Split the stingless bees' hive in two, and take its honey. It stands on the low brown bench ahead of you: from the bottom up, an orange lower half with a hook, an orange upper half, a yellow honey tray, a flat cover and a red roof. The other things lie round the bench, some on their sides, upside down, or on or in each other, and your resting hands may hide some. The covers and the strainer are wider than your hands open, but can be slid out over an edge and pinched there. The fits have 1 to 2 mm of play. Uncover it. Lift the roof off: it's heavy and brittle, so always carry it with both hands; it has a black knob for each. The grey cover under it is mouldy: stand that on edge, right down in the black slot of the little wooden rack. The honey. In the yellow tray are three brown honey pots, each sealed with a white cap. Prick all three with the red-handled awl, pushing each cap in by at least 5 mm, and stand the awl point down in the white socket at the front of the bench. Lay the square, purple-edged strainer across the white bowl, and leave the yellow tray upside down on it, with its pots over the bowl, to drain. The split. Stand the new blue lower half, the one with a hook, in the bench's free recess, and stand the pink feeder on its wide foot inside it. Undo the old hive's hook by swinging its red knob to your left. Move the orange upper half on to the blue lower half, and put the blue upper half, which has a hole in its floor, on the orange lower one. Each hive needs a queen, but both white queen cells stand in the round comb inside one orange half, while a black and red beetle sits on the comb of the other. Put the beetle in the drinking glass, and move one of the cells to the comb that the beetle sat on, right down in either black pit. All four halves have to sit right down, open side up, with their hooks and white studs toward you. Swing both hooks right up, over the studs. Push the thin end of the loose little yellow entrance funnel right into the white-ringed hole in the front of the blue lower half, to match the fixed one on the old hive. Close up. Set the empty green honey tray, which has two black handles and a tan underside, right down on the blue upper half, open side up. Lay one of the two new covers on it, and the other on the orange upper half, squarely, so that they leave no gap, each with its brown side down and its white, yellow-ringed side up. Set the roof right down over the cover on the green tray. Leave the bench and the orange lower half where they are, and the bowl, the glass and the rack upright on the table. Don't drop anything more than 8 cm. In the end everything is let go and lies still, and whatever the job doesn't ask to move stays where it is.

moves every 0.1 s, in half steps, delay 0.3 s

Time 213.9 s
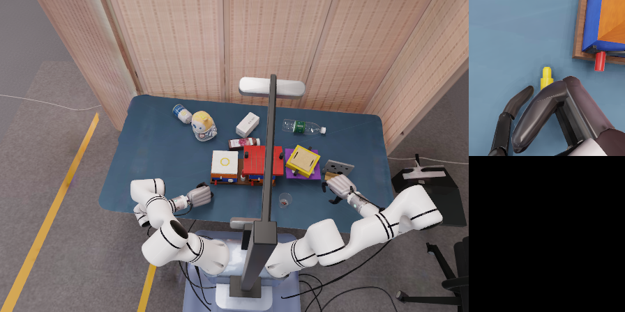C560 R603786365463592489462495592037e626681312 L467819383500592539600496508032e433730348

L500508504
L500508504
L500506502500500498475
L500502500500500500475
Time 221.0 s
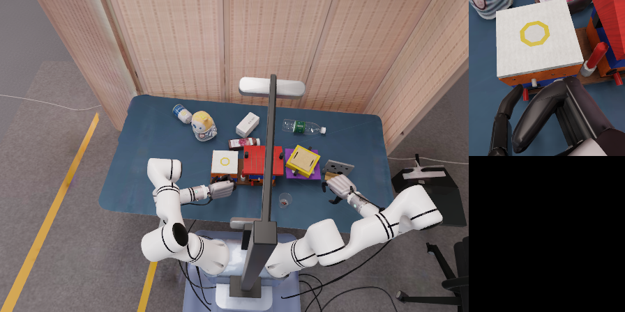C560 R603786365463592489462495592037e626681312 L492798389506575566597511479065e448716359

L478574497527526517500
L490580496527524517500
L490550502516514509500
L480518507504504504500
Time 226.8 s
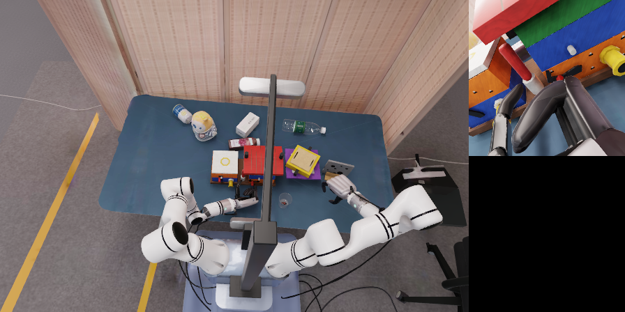C560 R603786365463592489462495592038e626681312 L520812390503535594588544481065e457734352

L474486505
L482478503
L492470500
L498464502
L506466502e490476510
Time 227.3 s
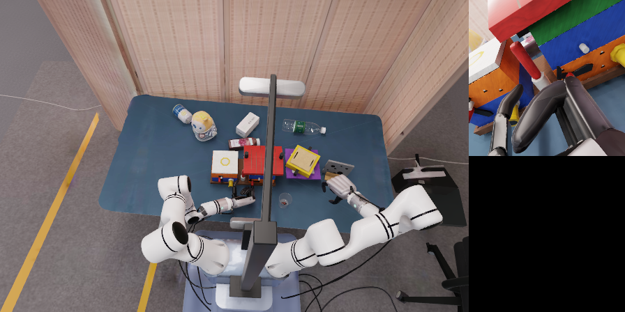C560 R603786365463592489462495592038e626681312 L516811390503535594588544481065e454732353

L512468503e492480510
L514478501
L514484501
L510488500
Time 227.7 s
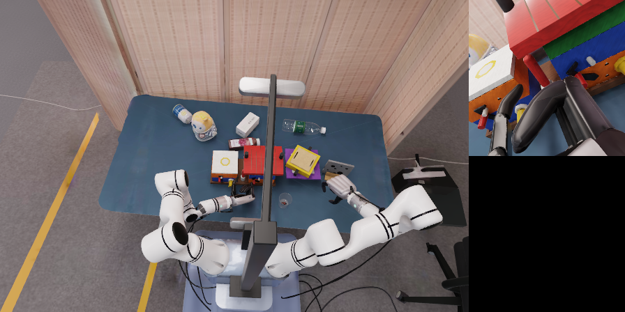C560 R603786365463592489462495592038e626681312 L516805390503535594587545481065e453727356

L510490500
L506494502
L504496502
hold
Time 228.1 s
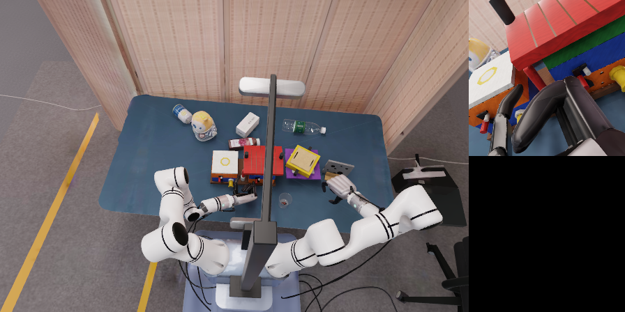C560 R603786365463592489462495592038e626681312 L518802390503535594588544481065e453725357

hold
L478496495
L454494490
L425494487498492494500
L415488486494486490500
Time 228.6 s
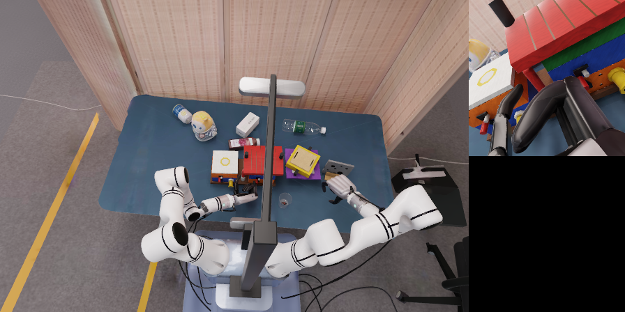C560 R603786365463592489462495592038e626681312 L518801390503535594588544481066e452725357

L395484481491480486500
L381480477489478482500
L371482474489476482500
L373478476489476484500
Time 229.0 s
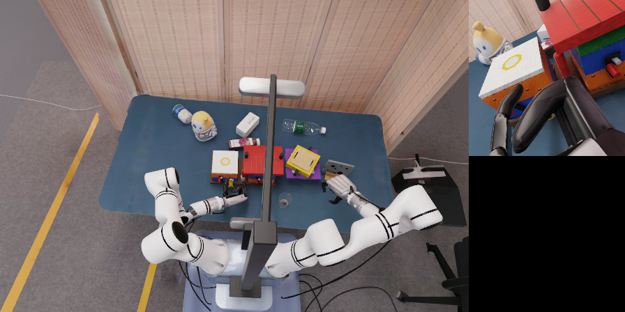C560 R603786365463592489462495592038e626681312 L504799387499537593591539485066e443725355

L373478476489476484500
L373478476489478484500
L373480476489478484500
L373476476491478484500
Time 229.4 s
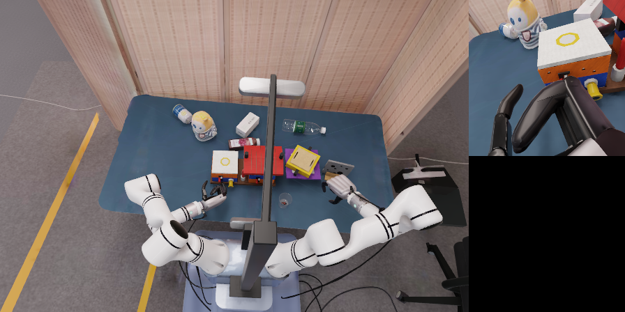C560 R603786365463592489462495592038e626681312 L479795382490546588597526498066e428725348

L373476476491476484500
L373476476491476486500
L373476474491478486500e445478438
L373476474491478484500e449476436
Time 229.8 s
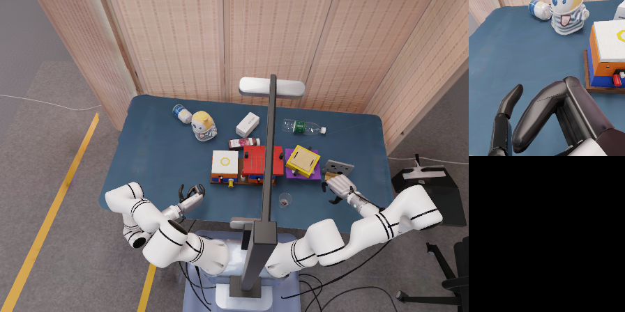C560 R603786365463592489462495592038e626681312 L454790377483555582598513512066e415722339

L421484485496486492500
L476490497
hold
hold
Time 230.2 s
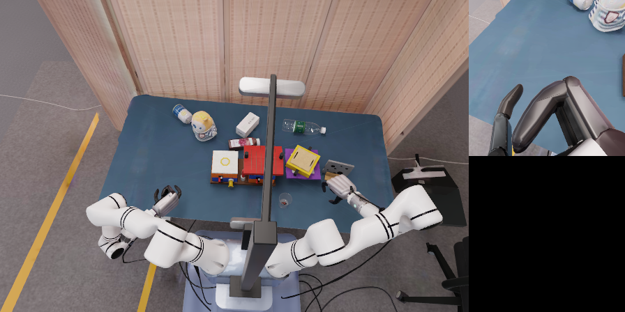C560 R603786365463592489462495592038e626681312 L430786372477563574596503527066e406719328

hold
hold
hold
hold
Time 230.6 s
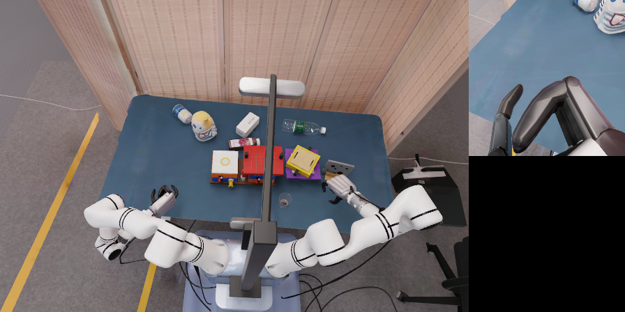C560 R603786365463592489462495592038e626681312 L429786372477563574596503528066e405718327

hold
hold
hold
hold
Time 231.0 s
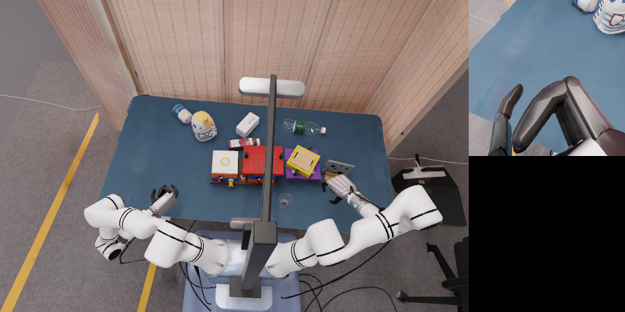C560 R603786365463592489462495592038e626681312 L429786372477563574596503527066e405718327

hold
hold
hold
hold
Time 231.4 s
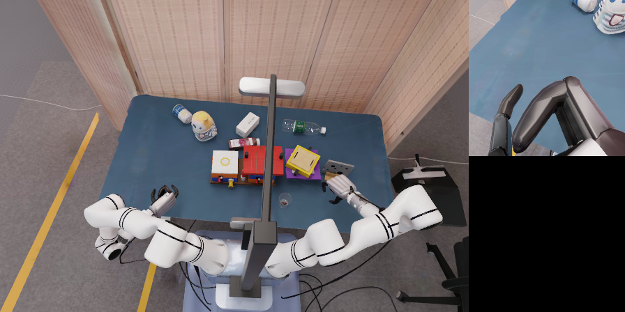C560 R603786365463592489462495592038e626681312 L429786372477563574596503527066e405718327

done
